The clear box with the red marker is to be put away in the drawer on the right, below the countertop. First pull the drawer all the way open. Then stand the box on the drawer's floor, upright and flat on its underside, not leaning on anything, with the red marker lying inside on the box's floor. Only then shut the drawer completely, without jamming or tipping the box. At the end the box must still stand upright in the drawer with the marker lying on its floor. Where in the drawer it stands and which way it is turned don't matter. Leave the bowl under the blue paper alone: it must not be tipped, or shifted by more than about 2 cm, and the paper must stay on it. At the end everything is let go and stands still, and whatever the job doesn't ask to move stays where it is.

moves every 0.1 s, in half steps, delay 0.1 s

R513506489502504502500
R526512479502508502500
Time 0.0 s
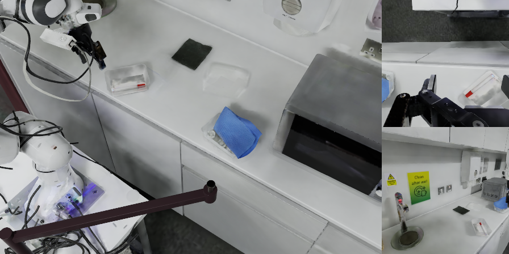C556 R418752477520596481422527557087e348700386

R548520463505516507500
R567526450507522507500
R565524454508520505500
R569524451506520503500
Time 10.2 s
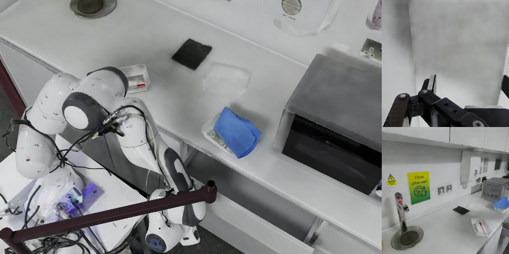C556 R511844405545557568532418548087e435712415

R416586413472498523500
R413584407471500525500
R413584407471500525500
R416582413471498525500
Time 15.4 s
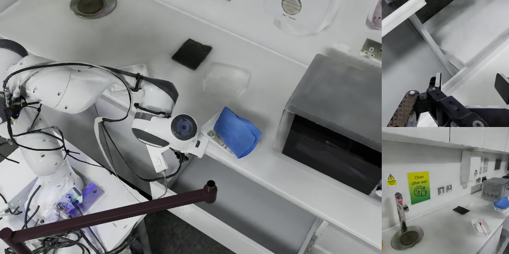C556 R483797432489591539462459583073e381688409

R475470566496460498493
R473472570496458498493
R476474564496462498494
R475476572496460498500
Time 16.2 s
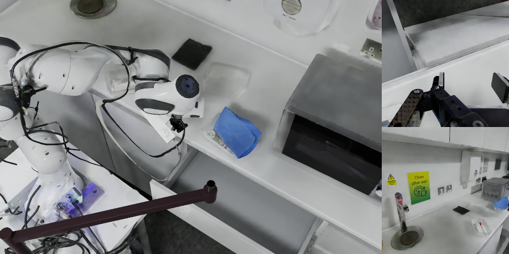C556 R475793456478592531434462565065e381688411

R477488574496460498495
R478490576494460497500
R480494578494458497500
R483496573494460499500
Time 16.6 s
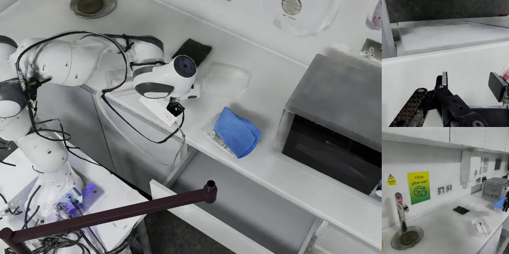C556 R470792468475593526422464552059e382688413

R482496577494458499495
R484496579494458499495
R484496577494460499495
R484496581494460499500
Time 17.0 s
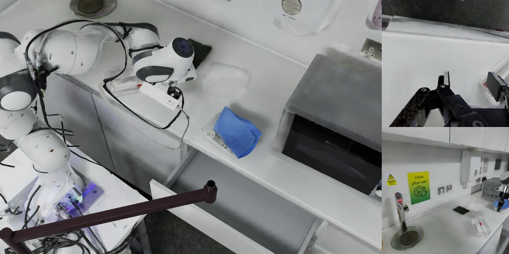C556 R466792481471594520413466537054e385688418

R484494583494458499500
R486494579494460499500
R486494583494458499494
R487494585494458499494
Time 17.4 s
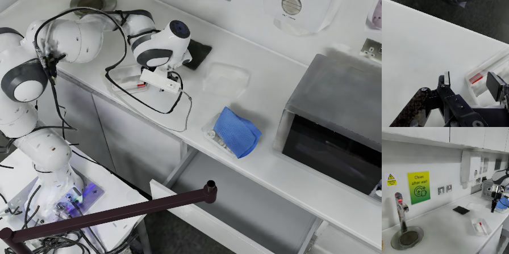C556 R461792493469594513408467521053e388688424

R488496581492460499495
R488496583492460497500
R490498579492460497500
R493498572494464497500
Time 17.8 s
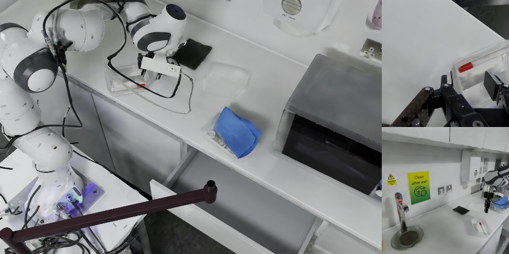C556 R457792506469595506405469504047e391689431

R499496552494472499500
R502498540494474499500
R505500533494476499500
R505500529496476500500
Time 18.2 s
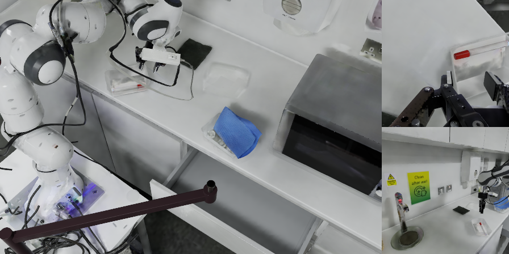C556 R455793515469595500405469492047e393691437

R503500526496478500500
R504500522496482500500
R504498517496484500500
R505500515496484500500
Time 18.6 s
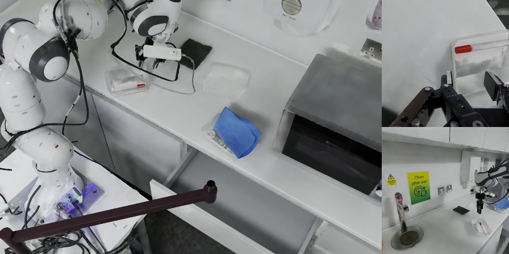C556 R454794519470595498406470485047e394692440

R505502513496482500500
R505506513496482500500
R505504509496484500500
R505500507496488500500
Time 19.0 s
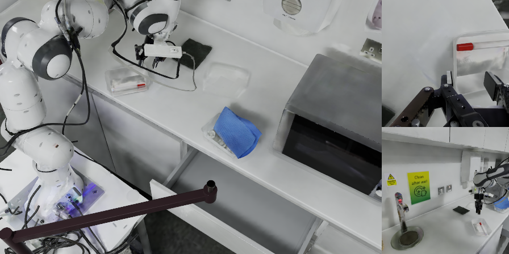C556 R454796520470595496407470479047e395693442

R508496503496492500500
R508492501496494500500
R508490501496494500500
R508490501496494500500
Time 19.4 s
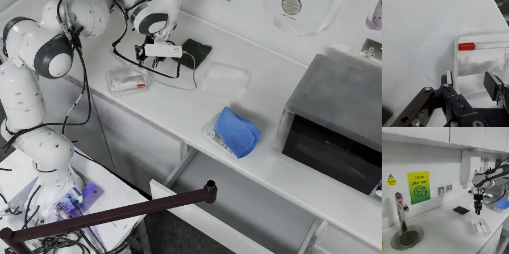C556 R454797521470595494407470478047e396693443

R508492501496494500500
R506492501498494500500
R506492501
R506492501
R506492501
R506492501
R506492501
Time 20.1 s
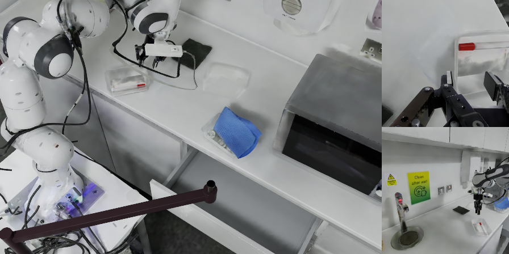C556 R454796521470595494407470477047e396693443

R506494501
R504496500
hold
hold
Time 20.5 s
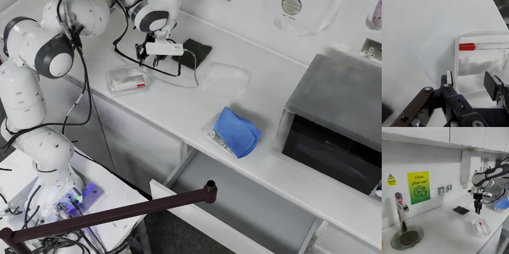C556 R454795521471595493408470476047e396694443

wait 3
R500514500
R502528502
R500546504
R499560508
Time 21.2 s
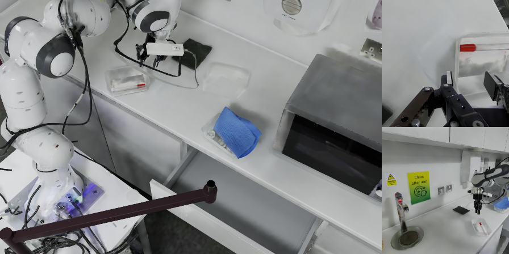C556 R454797521470595492408469475047e397694444

R497566508
R493562507
R491548505
R490538503
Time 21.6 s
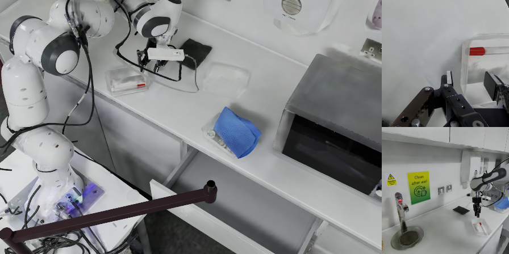C556 R454805521470595490408468475047e398696448

R490530503506502499500
R488528501506502499500
R488526503506502499500
R490522503506502499500
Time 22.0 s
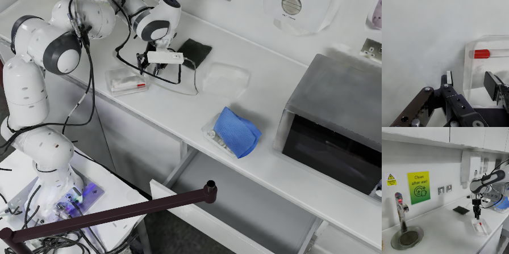C556 R454809521470595489409468475047e399696449

R490522503506502499500
R490524503506504497500
R490524503506504497500
R490520503506504499460
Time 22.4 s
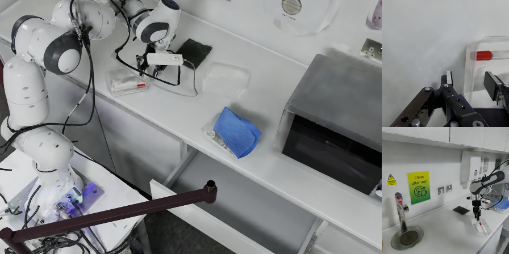C556 R453811521470595489409468474047e399697449

R492514503506504499460
R493510505506504499460
R493510505508504499465
R493508505508504499474
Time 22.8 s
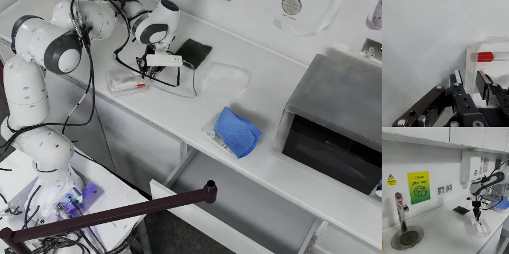C556 R453812521470595489409468474021e399697449

R493508505506504499484
R493508505506504499493
R493508505506504499500
R493508505506504499500
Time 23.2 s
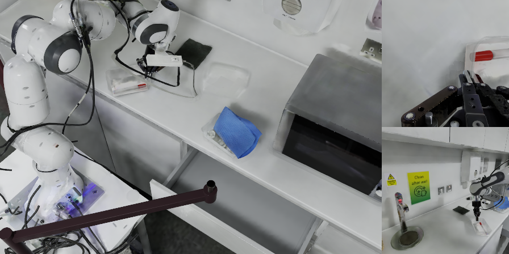C556 R453812521470595489409468474002e399697449

R493508505506504499500
R493508505506504499498
R494508503506504499498
R494508503506504499498
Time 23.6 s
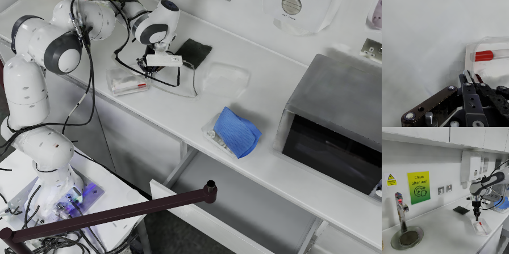C556 R453812521471595489409469474002e399697449

R492508503506504499498
R492508503506504499498
R492508503
R492508503
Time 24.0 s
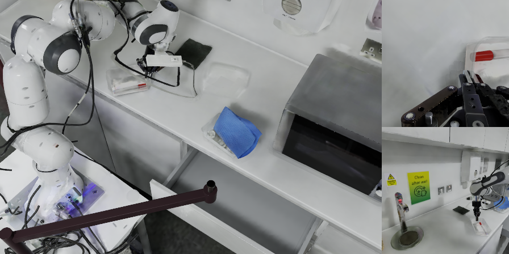C556 R453812521471595490408469474002e399696449

R492508503
R492508501
R492508501
R492508501
R492508501
R492486501
R492466501
R490432495
R489400487504506500498
R482402456502514502498
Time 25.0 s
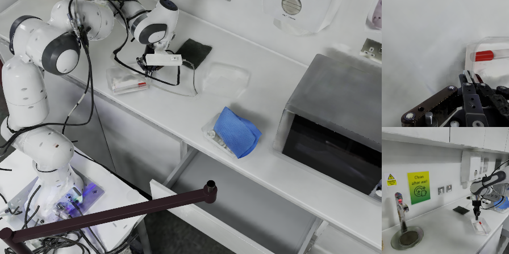C556 R453809521472596492408470474002e398695447

R477416425500522502498
R477442407498524502498
R473466391498526502498
R467480384496528502498
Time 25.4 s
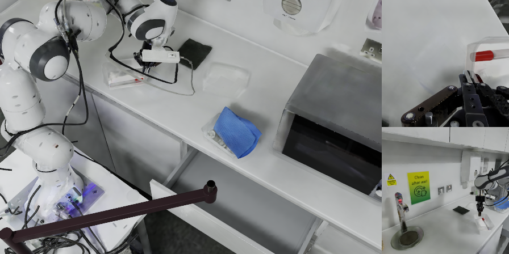C556 R452799515471595495407470480002e393692439

R466486380496530500498
R471490405498524500498
R473490407498524498498
R473492405500526496498
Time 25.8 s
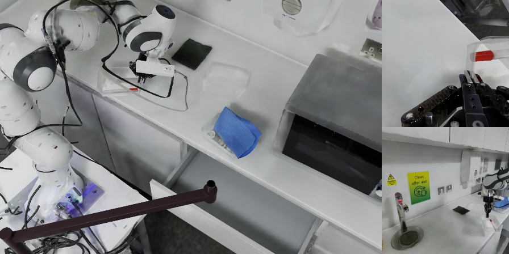C556 R448798501468595497406468491002e388689429

R474494397499528494498
R479494413501524494498
R481492410501524494498
R485492406500526496498
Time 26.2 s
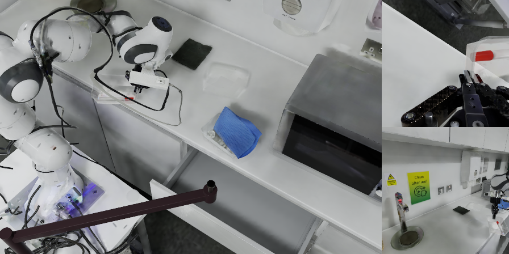C556 R446798489468595500405468500002e382687420

R488494396500528496498
R490494415500524496498
R498494415501522494498
R505494412499522494498
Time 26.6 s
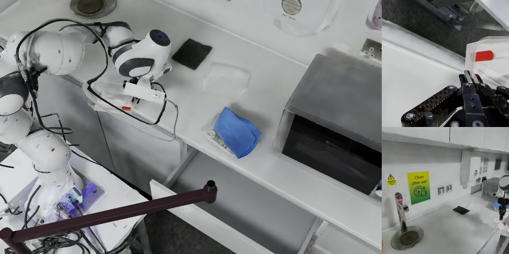C556 R445797477468595504406468510002e377688412

R514496403498524496498
R512496421498522496498
R522496422500520498498
R530496423498518498498
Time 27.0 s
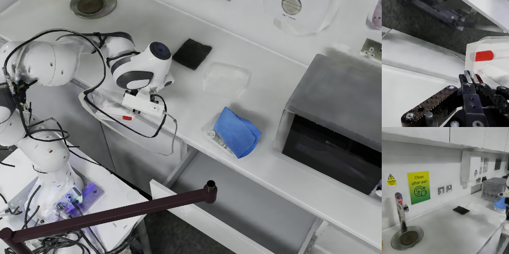C556 R448797466469595507407469518002e372688407

R541496416498518498498
R533496431498514498498
R543494434500510498498
R555494437500508498498
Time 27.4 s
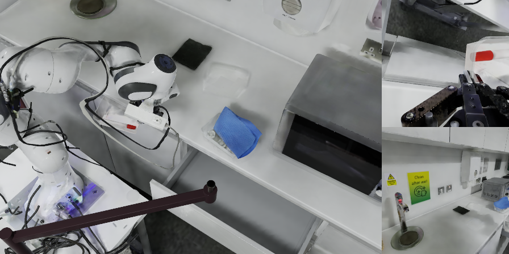C556 R453798456470595509409469526002e372689405

R571494431498508498498
R562496442498506500498
R570498441496506500498
R574500441496506502498
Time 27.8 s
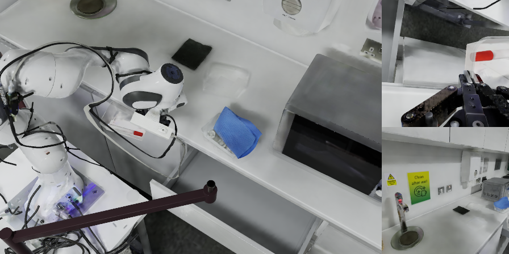C556 R460797448472595512409470530002e373688406

R583500434496506502498
R570500443496504502498
R572500441496504504498
R574498441496506504498
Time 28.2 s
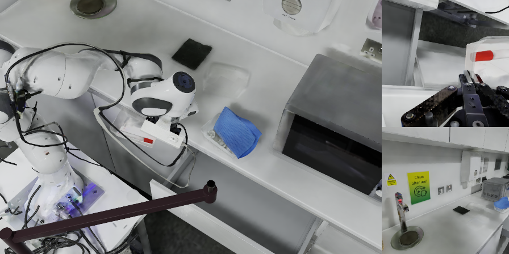C556 R470797440473596512410471533002e379688409

R581498438498506504498
R565496448500506504498
R565496448499506506498
R567496448499506506498
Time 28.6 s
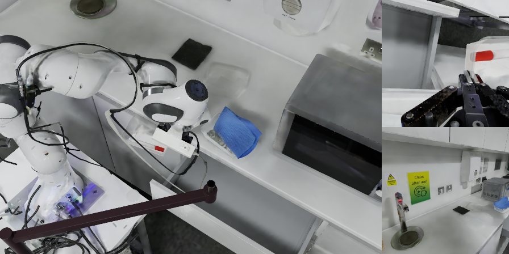C556 R480797432475596511411472536002e387688413

R576494443501508506498
R563494454501506506498
R565496450501506506498
R570496447501506506498
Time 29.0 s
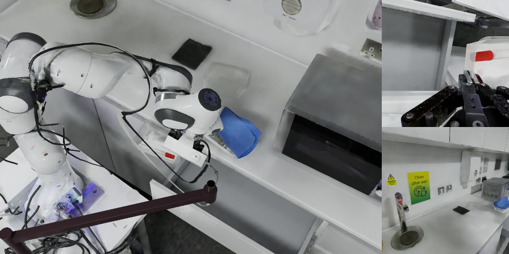C556 R489797425475596512412472538002e394689418

R578494441501508506498
R565494450501506506498
R567496448501506506498
R571496449501506506498
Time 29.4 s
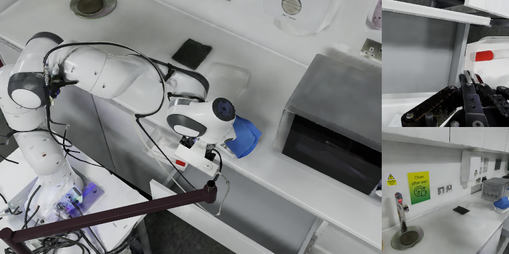C556 R498797418475596513413472541002e403692422

R578494441501508506498
R565494452501506506498
R567496448501506506498
R572496447501506506498
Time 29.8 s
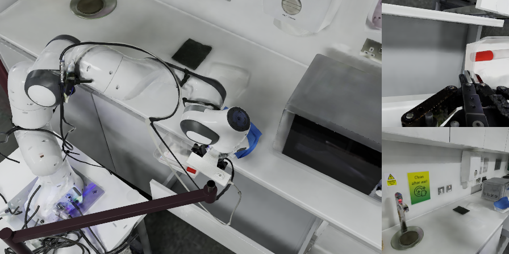C556 R507797411475596514415472544002e413696425

R580494442502508504498
R567496452502506504498
R569496451502506504498
R573496449502506504498
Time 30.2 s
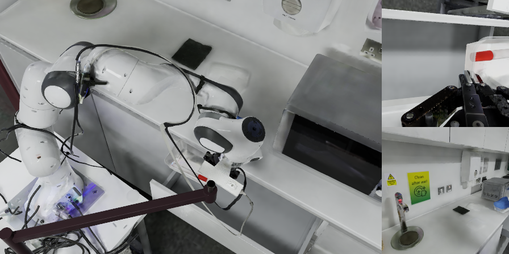C556 R516798403476596514416472547002e422701426

R582494444502506504498
R567496454504504504498
R569504453504504504498
R573510451504506504498
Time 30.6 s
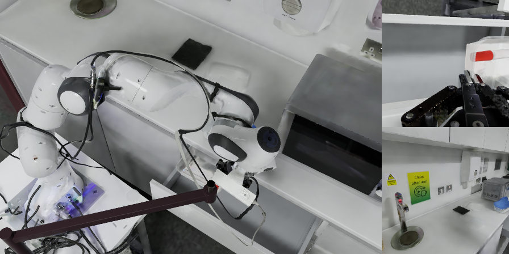C556 R526798396476596515418472550002e432709424

R575512451504506504498
R564528458502504504498
R549540469
R536544480
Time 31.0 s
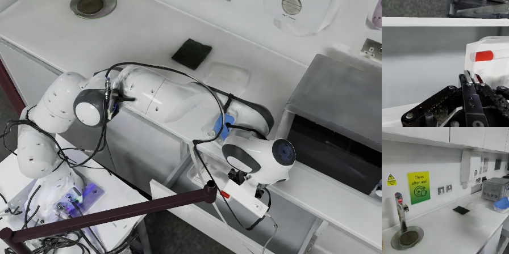C556 R534801389476596515420471552002e440717420

R527538489504502502498
R521524492
R515516493
R513510495
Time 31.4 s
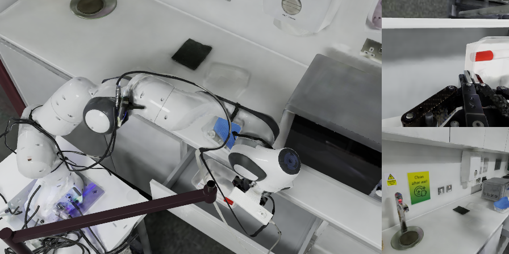C556 R537808387474595515420470553002e445723419

R510510497
R510512497
R510514497
R512516497
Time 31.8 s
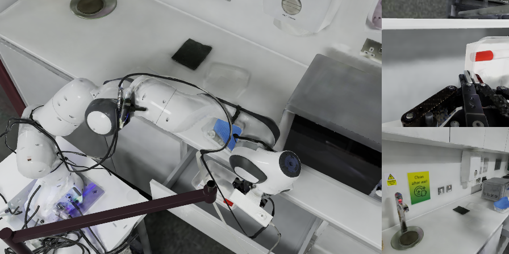C556 R537810387474595515421469553002e445724418

R510512497
R510508497
R510502497
R508498497
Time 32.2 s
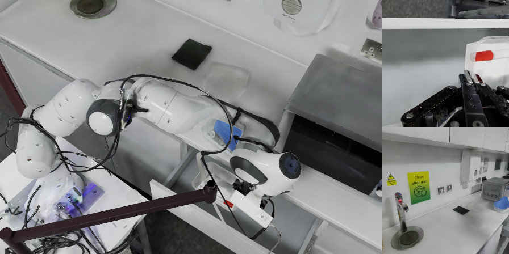C556 R537813387473595515421469552002e446725418

R508496497
R508496497
R508496497
R508496497
R508496497
R506496499
R504496500
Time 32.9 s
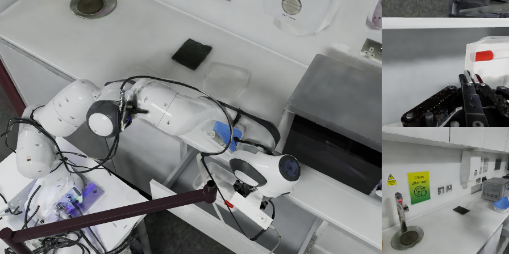C556 R538813387475595517421470553002e446725418

R504496502
R504498502
R504496502
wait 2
R504518502
R504536504
R505566507
R503588508
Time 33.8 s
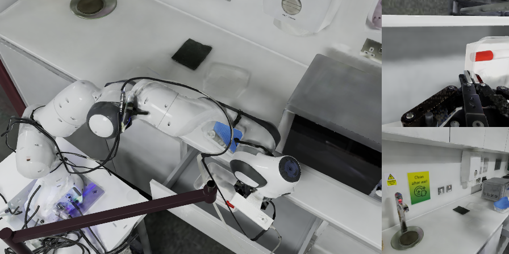C556 R539814387475595517420470552002e447726417

R501580508
R499584508
R499584508
R499570506
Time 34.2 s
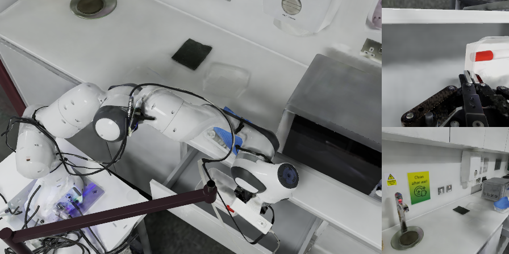C556 R540827389475595517420470552002e449731418

R499578506
R499584508
R499572506
R499578508
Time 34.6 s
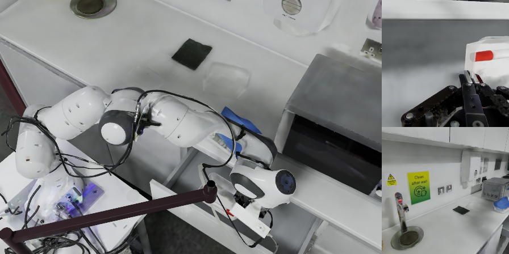C556 R541838390475595517420470553002e451735418

R499578506
R501560506
R500550502
R502542502
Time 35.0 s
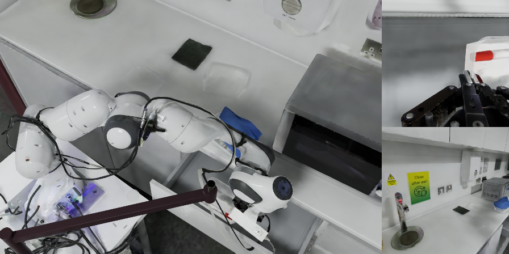C556 R541849391475595517421470553002e453740418

R504538500
R504538500
R504530498
R504528498
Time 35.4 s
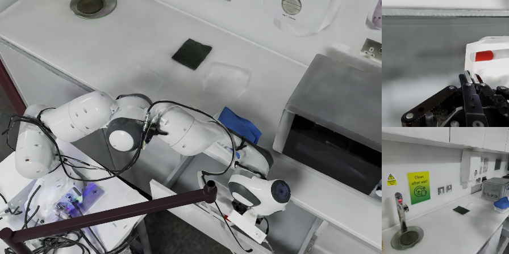C556 R540854391475595517421469553002e454742417

R504526498
R504524498
R504520498
R504520498
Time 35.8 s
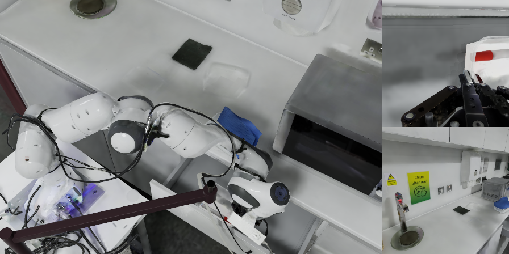C556 R540857391475595517421469553002e455744417

R504520500
R504522500
R504520500
R504516498
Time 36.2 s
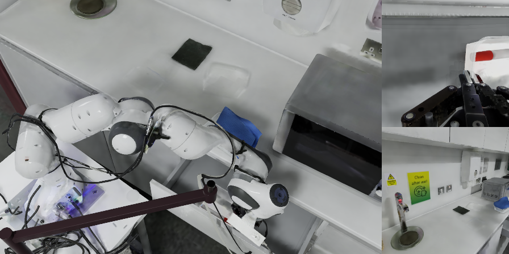C556 R540860391475595517421470553002e455746417

R504512498
R504512498500498500535
R504512498500498500535
R502512500498498502531
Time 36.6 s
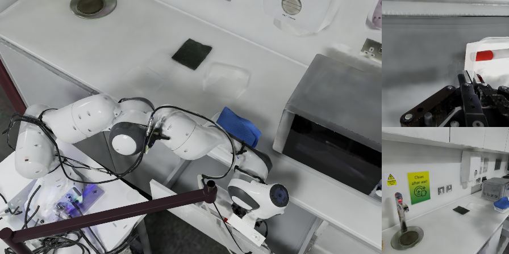C556 R541860391475595518421470553010e455746417

R502510500498498502522
R502508500498500500514
R502506500498500500505
R500504500
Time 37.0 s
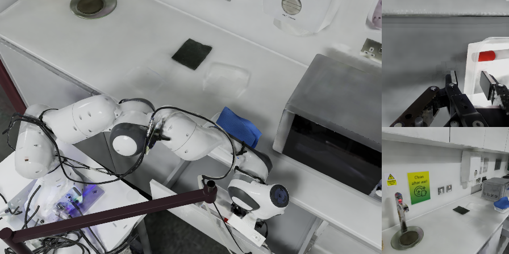C556 R541861391475595517421470553037e456747417

R500504500
R500504500
R500504500
R500504500
R500504500
R500504500
R500504500
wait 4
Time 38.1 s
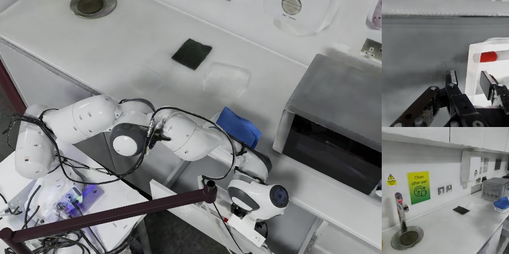C556 R541861391475595517420470553037e456747417

hold
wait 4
R505480494
R509462491
R513436487
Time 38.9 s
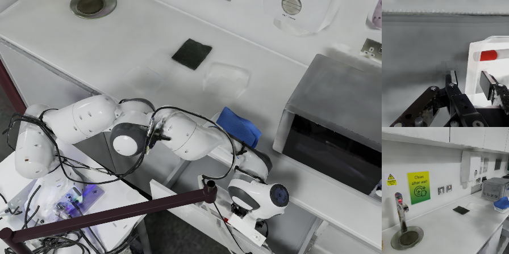C556 R542861391476596517420471552037e456747417

R511416487
R505398488498500500500
R497384488496500496500
R488364483491500489500
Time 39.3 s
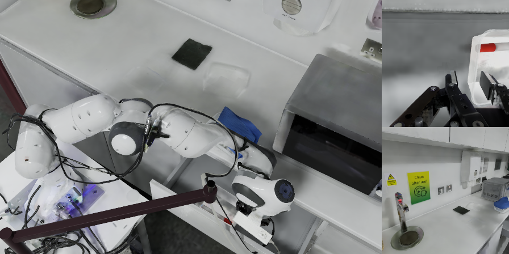C556 R546852389479597515419474553037e455744416

R474348483489502487500
R443356464490502481500
R415372445492502477500
R394418435498502480500
